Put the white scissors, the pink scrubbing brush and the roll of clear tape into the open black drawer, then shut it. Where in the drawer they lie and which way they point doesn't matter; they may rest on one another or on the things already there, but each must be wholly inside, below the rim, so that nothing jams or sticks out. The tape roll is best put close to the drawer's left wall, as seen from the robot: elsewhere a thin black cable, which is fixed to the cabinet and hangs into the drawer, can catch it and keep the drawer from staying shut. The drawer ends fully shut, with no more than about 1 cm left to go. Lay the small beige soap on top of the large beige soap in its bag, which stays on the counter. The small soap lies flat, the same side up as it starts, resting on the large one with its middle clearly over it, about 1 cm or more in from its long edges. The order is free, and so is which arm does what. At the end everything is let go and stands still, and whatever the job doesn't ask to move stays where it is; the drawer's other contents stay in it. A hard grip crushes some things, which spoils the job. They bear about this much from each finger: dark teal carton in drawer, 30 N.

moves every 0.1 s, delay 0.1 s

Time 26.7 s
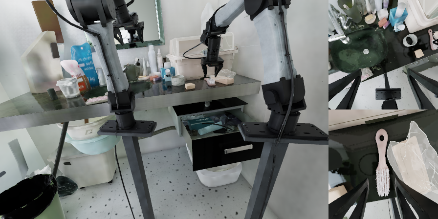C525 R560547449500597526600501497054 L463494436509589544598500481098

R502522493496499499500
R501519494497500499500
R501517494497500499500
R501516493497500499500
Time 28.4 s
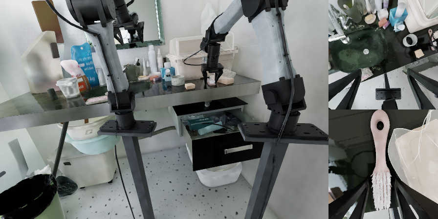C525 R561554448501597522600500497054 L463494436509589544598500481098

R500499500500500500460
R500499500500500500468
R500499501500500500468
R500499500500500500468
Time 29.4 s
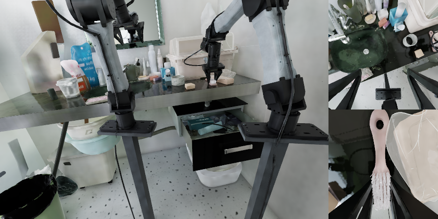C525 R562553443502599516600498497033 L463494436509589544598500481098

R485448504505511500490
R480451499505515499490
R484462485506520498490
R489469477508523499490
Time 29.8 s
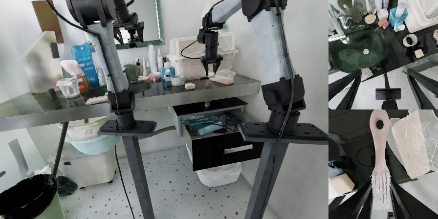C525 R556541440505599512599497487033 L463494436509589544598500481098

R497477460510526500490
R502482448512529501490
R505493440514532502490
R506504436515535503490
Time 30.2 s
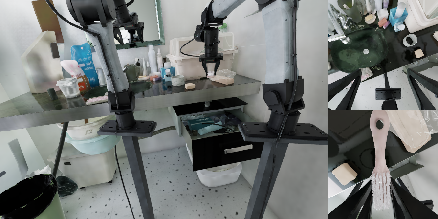C525 R555540423508598518593499463033 L463494436509589544598500481098

R508518441514535504490
R509526450514534506490
R510538465513531506490
R510547474512528506490
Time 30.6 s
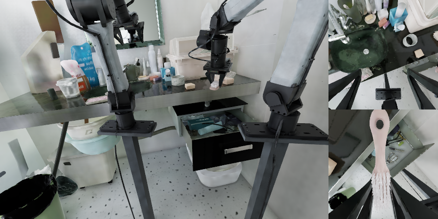C525 R556551404509596527578511438033 L463494436509589544598500481098

R509556487510524506490
R509561494509520506490
R508562503507515504490
R510565504503511502490
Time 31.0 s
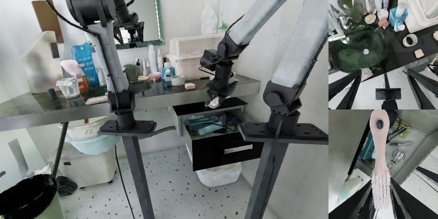C525 R556572403505592538562527426033 L463494436509589544598500481098

R510564510502507501490
R509564514501505500490
R508566517500502500490
R505567520
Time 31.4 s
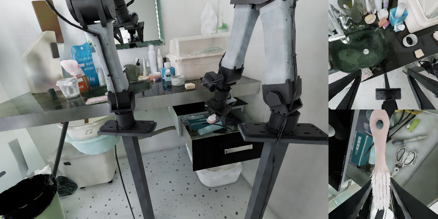C525 R557592408505591541556532423033 L463494436509589544598500481098

R502561522500498499490
R497553526502497500490
R497542521502497500490
R499536514
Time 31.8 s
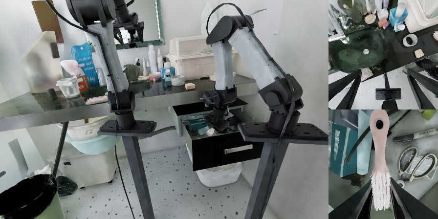C525 R559614413505591540555531423033 L463494436509589544598500481098

R499526510
R499519508
R499511508
R499507508
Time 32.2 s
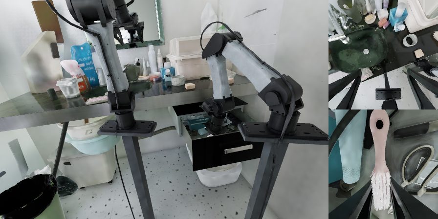C525 R558624414504592540556531423033 L463494436509589544598500481098

R499503508502499500516
R499500508502499500516
R499499508502499500514
R499499507
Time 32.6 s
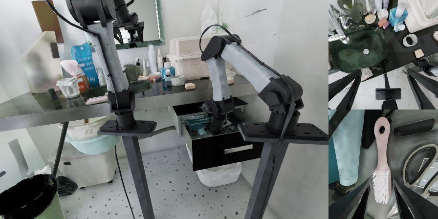C525 R558625414504592540556531423048 L463494436509589544598500481098

R499499507
R500499505
R500500503
hold
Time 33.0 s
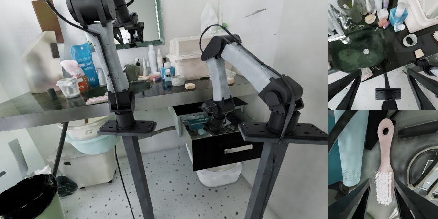C525 R558625416504591541557532424048 L463494436509589544598500481098

hold
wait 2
R501494499
R501487500
R500474499
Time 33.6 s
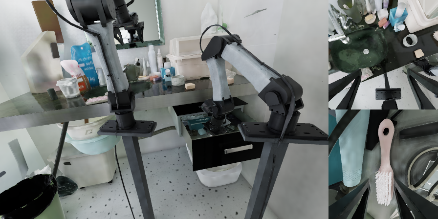C525 R558625416504591541557532424048 L463494436509589544598500481098

R498459502
R495442503503501502500
R493435499503502502500
R489427493503505503500
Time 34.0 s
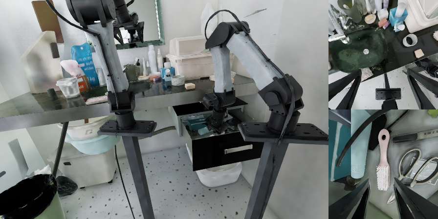C525 R559611413506593537558527423048 L463494436509589544598500481098

R485422488502506503500
R483420487502508503506
R483420490503510503506
R481422495502512503509
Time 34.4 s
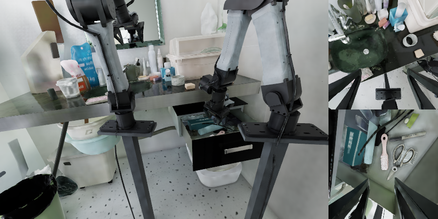C525 R556590406507595531556522420052 L463494436509589544598500481098

R477420503502513504506
R471418512502514504510
R469418515501514504507
R467428523501514503508
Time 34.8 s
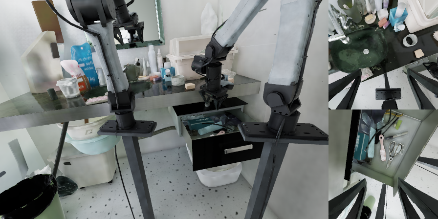C525 R551566403511597522549514414064 L463494436509589544598500481098

R467437529500514503505
R467454538497514501500
R468468542494514500500
R469478545494512500500
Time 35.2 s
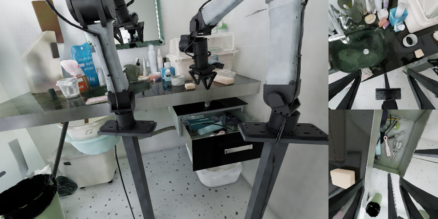C525 R541546414515598516538509408071 L463494436509589544598500481098

R472483545495511501500
R479489539497510501500
R483493533498509501500
R487497523498507501500
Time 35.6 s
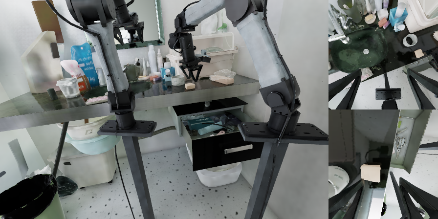C525 R531542429518598507529501404071 L463494436509589544598500481098

R489499518499506501500
R494504510499505501500
R496508505500504500500
R498506501500503500500
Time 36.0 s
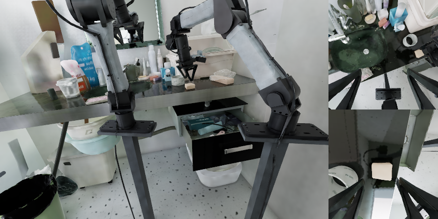C525 R529543434518598505526500404071 L463494436509589544598500481098

R499502500
hold
hold
R501507500
R502513501
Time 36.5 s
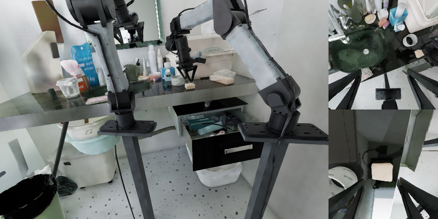C525 R529544434518598505526500403071 L463494436509589544598500481098

R503519499
R505521496498502499500
R505519495498502499500
R505515494498502499500
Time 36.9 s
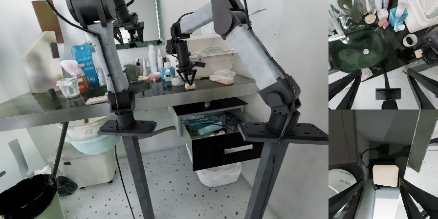C525 R529550435518598505525501403071 L463494436509589544598500481098

R503510495
R503507496
R503505496
R503504496
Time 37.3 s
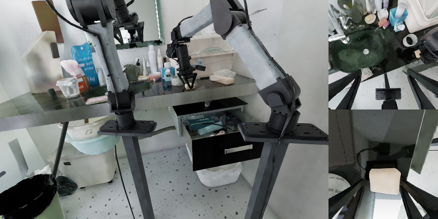C525 R529553435518598505525500403071 L463494436509589544598500481098

R503503496
R502502496
R503501496
R502500496
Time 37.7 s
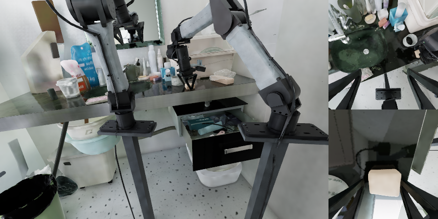C525 R529554435518598505525500403071 L463494436509589544598500481098

R502500496
R502500496
R502500497
R501499498
R501499498
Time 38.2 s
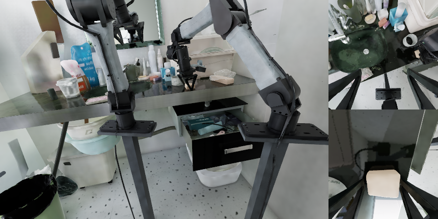C525 R529554434519598504524500403071 L463494436509589544598500481098

R501499498
R501499498
hold
hold
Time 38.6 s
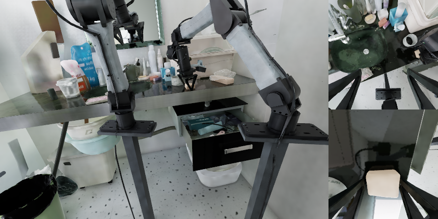C525 R529554434518598504524500403071 L463494436509589544598500481098

hold
hold
R500499500500499500460
R500499500500499500460
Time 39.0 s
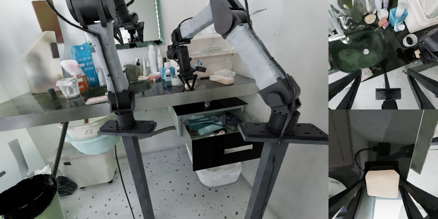C525 R529554434518598504523500403061 L463494436509589544598500481098

R500499501500499500460
R500499501500500500460
R500499501500500500460
R500493501
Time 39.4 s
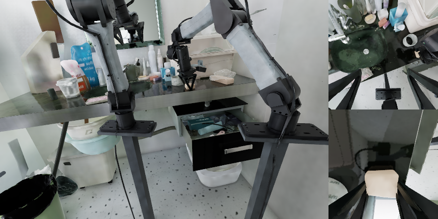C525 R529554434518598504523500403051 L463494436509589544598500481098

R500486501
R500478503
R499471509503499502490
R509473514503499502490
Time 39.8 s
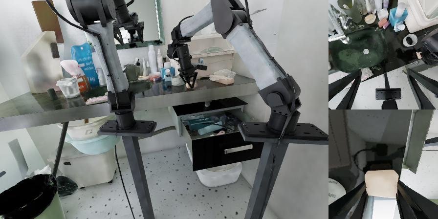C525 R531551432520598501523496403051 L463494436509589544598500481098

R519477518503498502490
R535481521503496501490
R544479523504494501490
R556476524504492501490
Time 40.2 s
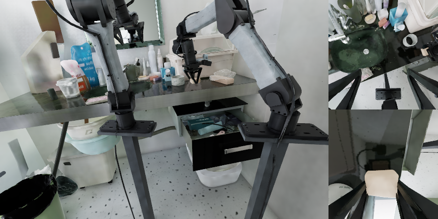C525 R539548436520598500522495403051 L463494436509589544598500481098

R565475524504490500490
R568479524504489500490
R567484522504488499490
R557487518503488499490
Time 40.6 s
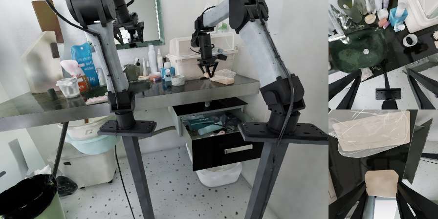C525 R561544444518598502525497403051 L463494436509589544598500481098

R547488515502488498490
R532493512503490498490
R521497512504491499490
R510502508504493499490
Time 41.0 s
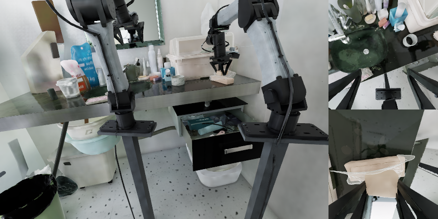C525 R578544449517598504531498405051 L463494436509589544598500481098

R504506503502495499490
R501504502502496499490
R501499503502498499490
R501497502502498499490
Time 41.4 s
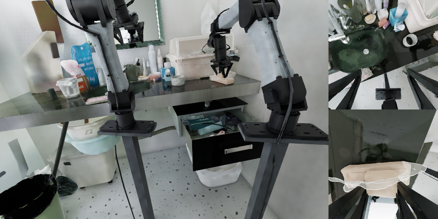C525 R578548449517598504534498406051 L463494436509589544598500481098

R501499502502498499490
R501499502
R501498502
R501498502
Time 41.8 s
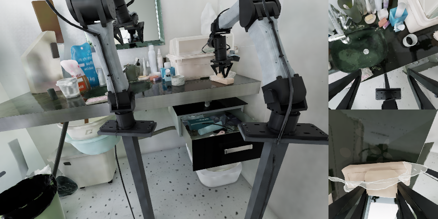C525 R578548449517598505534499406051 L463494436509589544598500481098

R501498502
R501499502
R501499501
hold
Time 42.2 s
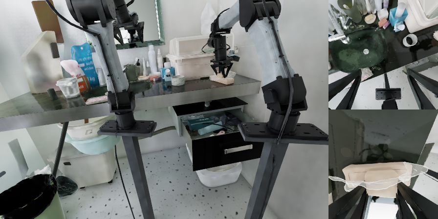C525 R578548449517598505536499407051 L463494436509589544598500481098

hold
hold
R501499500500500499520
R501499500500500499520
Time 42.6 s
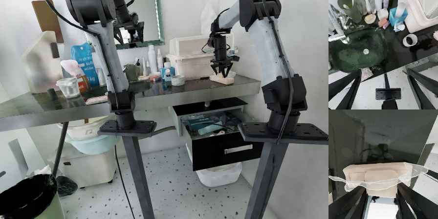C525 R578548449517598506536499407053 L463494436509589544598500481098

R500499500500500500517
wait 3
R499493500
R499486500
R498478502
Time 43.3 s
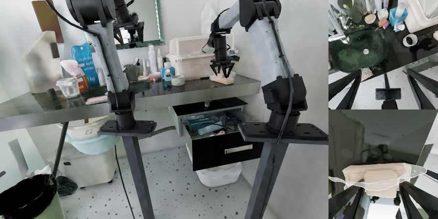C525 R579547449518598505536498407070 L463494436509589544598500481098

R496471507504500501500
R485472507505500502500
R475475505504500504500
R457478504505499506489
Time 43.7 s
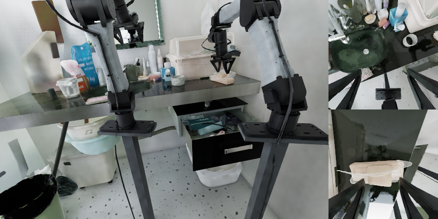C525 R578540448518598505536498407070 L463494436509589544598500481098

R443482504506499508489
R429488502505500510478
R422490501505501512484
R418494502505502513484
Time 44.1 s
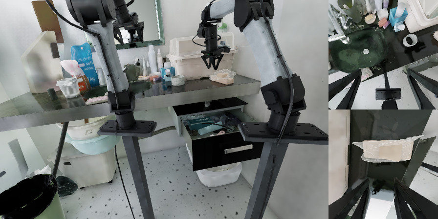C525 R561534449513598512541506409047 L463494436509589544598500481098

R418502501503502513491
R424510500501502512500
R432513500500502511500
R445515503500503509500
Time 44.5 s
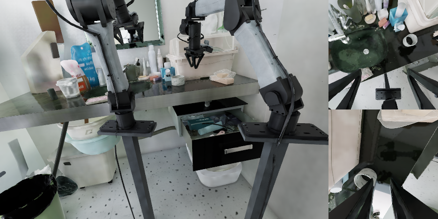C525 R536531448502598519542516411035 L463494436509589544598500481098

R455516504500503508500
R469520505499503506500
R480523504498503504500
R488520502497502503500
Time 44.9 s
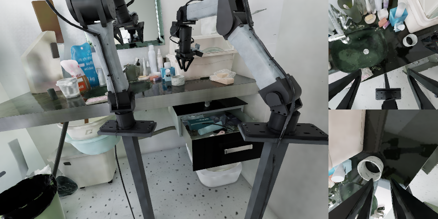C525 R524533450496597522541522411035 L463494436509589544598500481098

R492519499496502501500
R493518497495501501500
R493517497495501501500
R493517497495501501500
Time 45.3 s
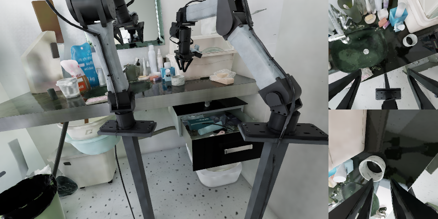C525 R524534451495597523540523411035 L463494436509589544598500481098

R492516498496501501500
R493514498496500501500
R495509498
R497504499
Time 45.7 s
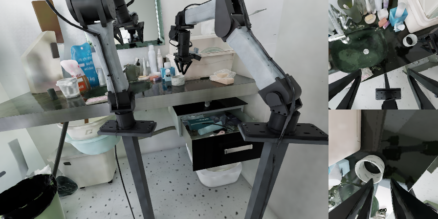C525 R522538450495598519539520410035 L463494436509589544598500481098

hold
hold
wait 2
R498506501
R496512502
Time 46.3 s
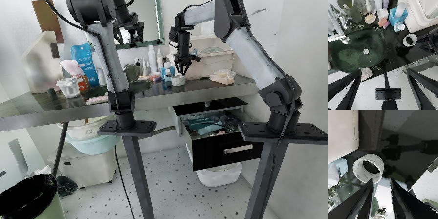C525 R522539450494598519539520410035 L463494436509589544598500481098

R496523501
R497530501
R499528500
R501523500
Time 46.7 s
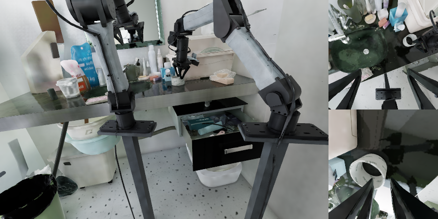C525 R520545452493598521539522411035 L463494436509589544598500481098

R501515500
R501510500
R502507499
R502505499
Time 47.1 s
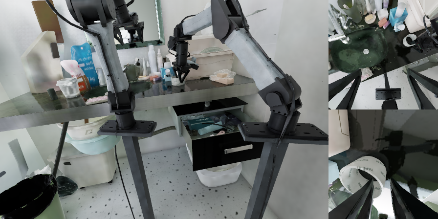C525 R519549452493598520539521410035 L463494436509589544598500481098

R502504498
R502504499
R502504499
R501503499
R501502500
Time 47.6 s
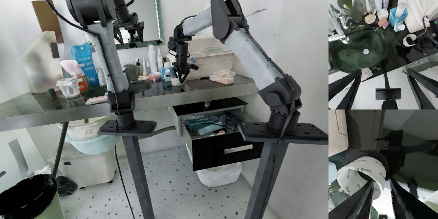C525 R519550452494598519539520410035 L463494436509589544598500481098

hold
hold
hold
hold
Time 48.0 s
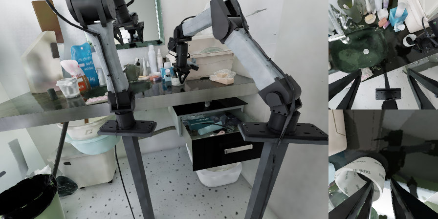C525 R519550452494598519539520410035 L463494436509589544598500481098

hold
R501500500500501499466
R501500500500501499466
R501499500501500499489
R500499501501500500494
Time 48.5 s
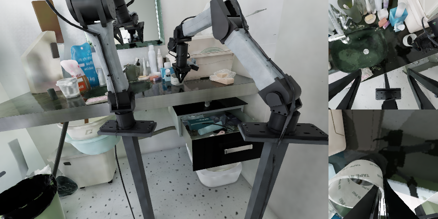C525 R520551452494598519539520410007 L463494436509589544598500481098

R500499500501500499494
R501499500501500499494
R501493499
R502488497
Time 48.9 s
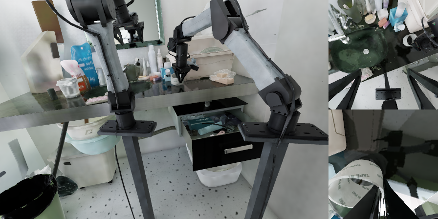C525 R520551452495598519539520410007 L463494436509589544598500481098

R503476493
R504465490
R504456484502500502494
R503446481504501503494
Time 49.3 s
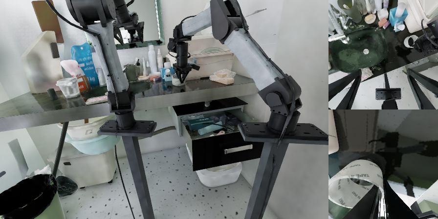C525 R522550447499599513539512409007 L463494436509589544598500481098

R506445469506501504494
R510452456505502503494
R516468445504503503494
R518480441505503503494
